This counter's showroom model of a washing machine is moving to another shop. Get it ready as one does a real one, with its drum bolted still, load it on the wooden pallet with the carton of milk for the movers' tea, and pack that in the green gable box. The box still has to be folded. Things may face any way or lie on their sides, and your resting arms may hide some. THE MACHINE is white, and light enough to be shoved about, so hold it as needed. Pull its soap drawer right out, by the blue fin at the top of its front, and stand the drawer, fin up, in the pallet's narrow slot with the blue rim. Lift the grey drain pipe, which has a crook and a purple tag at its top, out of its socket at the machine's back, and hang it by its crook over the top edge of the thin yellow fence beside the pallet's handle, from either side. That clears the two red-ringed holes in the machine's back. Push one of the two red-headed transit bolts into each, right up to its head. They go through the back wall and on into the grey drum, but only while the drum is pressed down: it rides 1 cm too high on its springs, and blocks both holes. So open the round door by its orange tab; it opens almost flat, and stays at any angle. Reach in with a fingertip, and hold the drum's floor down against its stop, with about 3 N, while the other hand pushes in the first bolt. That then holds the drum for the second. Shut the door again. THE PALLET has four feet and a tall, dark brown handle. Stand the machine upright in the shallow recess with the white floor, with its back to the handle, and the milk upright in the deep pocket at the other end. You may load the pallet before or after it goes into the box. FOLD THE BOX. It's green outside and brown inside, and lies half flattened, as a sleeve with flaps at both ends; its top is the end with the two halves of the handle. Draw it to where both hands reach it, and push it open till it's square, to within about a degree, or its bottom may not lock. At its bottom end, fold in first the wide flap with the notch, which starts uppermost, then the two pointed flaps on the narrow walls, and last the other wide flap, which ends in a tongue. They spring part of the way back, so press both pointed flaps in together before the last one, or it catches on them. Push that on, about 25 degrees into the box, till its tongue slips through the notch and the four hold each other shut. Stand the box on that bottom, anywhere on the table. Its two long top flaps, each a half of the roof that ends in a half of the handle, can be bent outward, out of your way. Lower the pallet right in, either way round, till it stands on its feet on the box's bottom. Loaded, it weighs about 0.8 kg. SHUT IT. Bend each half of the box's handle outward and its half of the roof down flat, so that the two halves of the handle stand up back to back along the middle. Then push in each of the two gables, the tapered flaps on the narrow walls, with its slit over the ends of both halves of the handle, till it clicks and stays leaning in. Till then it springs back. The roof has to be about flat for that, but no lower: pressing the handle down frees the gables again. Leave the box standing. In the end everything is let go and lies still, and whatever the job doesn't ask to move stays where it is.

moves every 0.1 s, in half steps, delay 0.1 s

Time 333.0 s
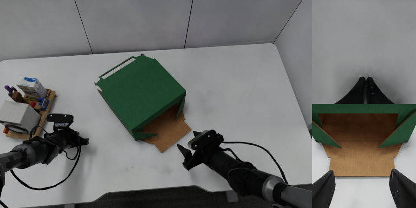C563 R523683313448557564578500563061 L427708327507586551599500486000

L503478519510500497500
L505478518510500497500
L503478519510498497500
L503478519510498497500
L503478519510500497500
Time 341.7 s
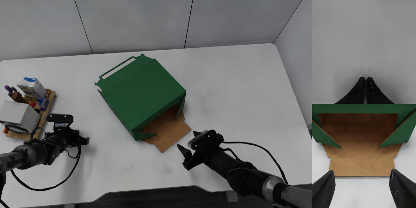C563 R523683313448557564578500563061 L428708329507583555599500486000

L475446582506492508514
L467434598503488510506
L467432598496492511500
L468440592490496512500
L484454580486508507509
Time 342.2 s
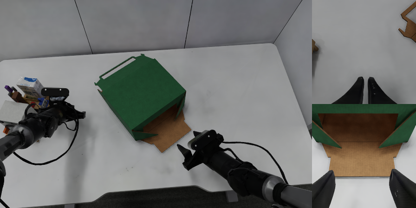C563 R523683313448557564578500563061 L423694350501579561599506491003

L499462572481516503509
L525474566481526494510
L542480561480534488506
L562488556483544480508
L575492554486552476505
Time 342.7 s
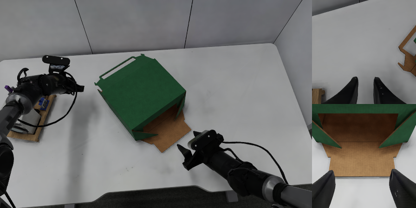C563 R523683313448557564578500563061 L426684369512584553596503473019

L586498550492562471507
L593502547494568467506
L592508536501568466500
L588512527504566464500
L570512514507552470500
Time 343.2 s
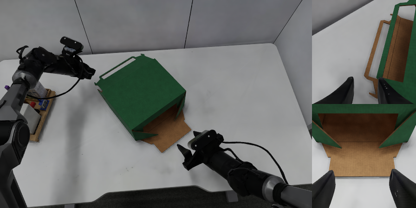C563 R523683313448557564578500563061 L443685381549578539575485435026

L552512505505540475500
L532506497503524483500
L519500493499514489500
L511496490498508492500
L507496492497506495500
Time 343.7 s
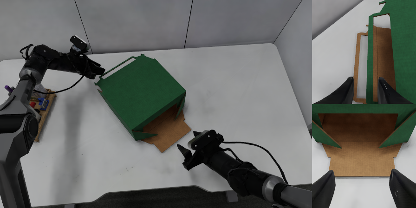C563 R523683313448557564578500563061 L449687383562571533563481424026

L507498492497504495500
L507498492497504495500
L507500492497504495500
L507500492497504495500
L507500492
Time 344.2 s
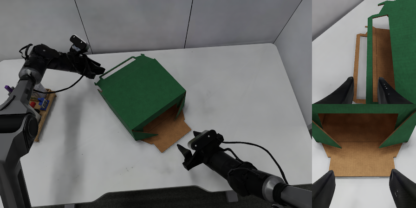C563 R523683313448557564578500563061 L449686383562571533562482424026

L507500492
L507500492
L505500493
L504500494
L504500495
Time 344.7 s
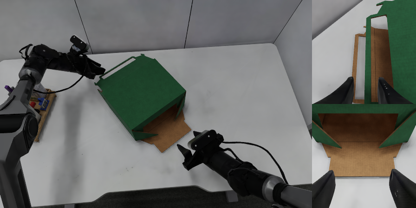C563 R523683313448557564578500563061 L450686383563571532561480423026

L504500495
L506500495
L506500495
L504500495
L504500495
L504500495
L506498495
L519512502
L530524510
L528524511
L532524511
L530520511
L529516512
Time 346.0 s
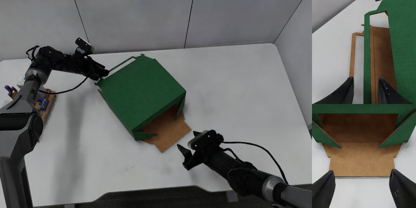C563 R523683313448557564578500563061 L453691384564571530560479423026

L522512509
L520510508
L519508506
L520508508
L522510507
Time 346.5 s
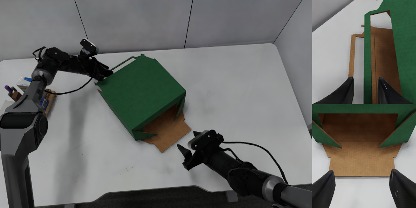C563 R523683313448557564578500563061 L456694385564571530560479423026

L522510507
L516506505
L513502503
L510498502
L508498503
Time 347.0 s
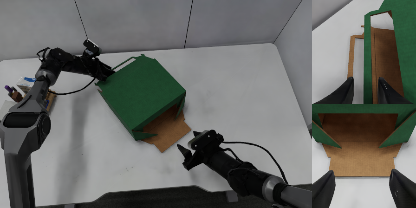C563 R523683313448557564578500563061 L457696386564570531560479423026

L509498500
L509498500
L509500500
L509500500
L509500500
L509500500
L509500500
L509500500
L506500499
L504500500
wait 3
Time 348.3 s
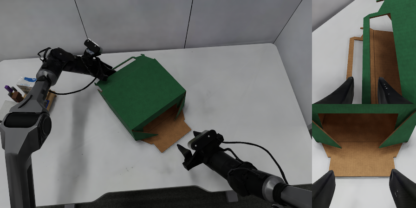C563 R523683313448557564578500563061 L458695386564570531560479423026

L502500499500498500475
L502500499500498500475
L500500500500500500488
L499500498500500500492
L499498498500500500492
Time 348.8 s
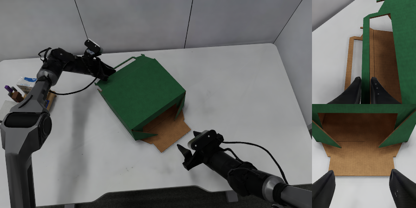C563 R523683313448557564578500563061 L459696386564570531560479423009

L499498498500500500492
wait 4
L496484505507500505492
L489468510513498512492
L486446516522498518492
L484428517527500522492
L491418509529500521492
L499418498526500520492
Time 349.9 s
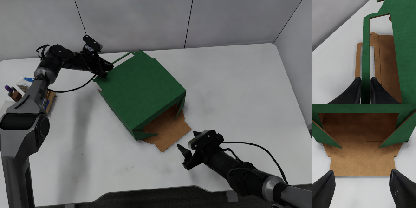C563 R523683313448557564578500563061 L457689389558572539562492422009

L509422487522500518492
L514424479520500517492
L518426473516500514492
L522428469516500514492
L524432468515500512492
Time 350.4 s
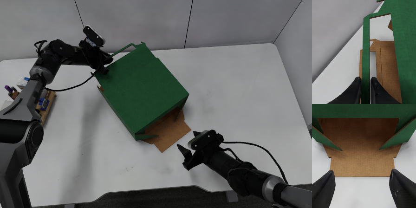C563 R523683313448557564578500563061 L459673385550572548562509422009

L525434465515500512492
L527436464515500512492
L526436462518500513492
L527438461518500513492
L528440459518498513492
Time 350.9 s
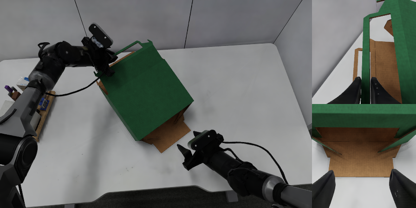C563 R523683313448557564578500563061 L466660377545570555560523423009

L527444461515498512492
L526448462514498511492
L519458472513498507492
L512466480510498506492
L504478491509498504492
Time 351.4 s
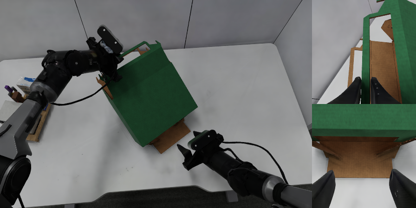C563 R523683313448557564578500563061 L472652370540569560558532425009

L501484497506498504492
L498488501
L498488501
L498488501
L498488501
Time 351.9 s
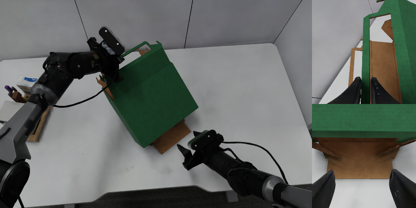C563 R523683313448557564578500563061 L472651369539569562558534426009

L498488501
L498488501
L498488501
L499488503
L499490503
L499494503
L499494503
L499494503
L499494503
L499494503
L499494503
L501496502
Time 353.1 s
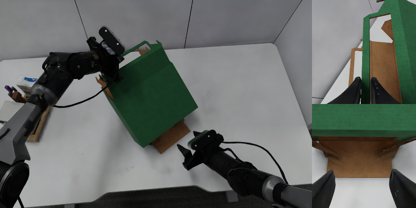C563 R523683313448557564578500563061 L472651369538568562558535426009

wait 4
L493506508498500496492
L488514517495500496492
L481524528492500493492
L472538537489500492492
L468548539485500492492
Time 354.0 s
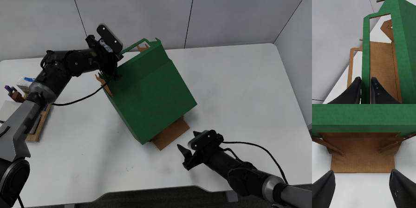C563 R523683313448557564578500563061 L471651372540567562558533426009

L469552536485502492492
L472554534485502492492
L475554531485504492492
L477558530484504490492
L479560529484502490492
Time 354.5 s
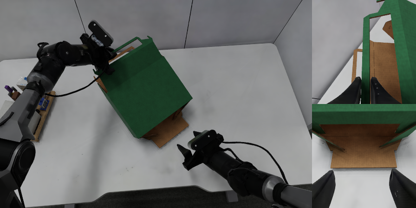C563 R523683313448557564578500563061 L464659380544569557561524424009

L480564526484502490492
L480566523484502490492
L482566522483504488492
L482566522481504489492
L485566519481504489492
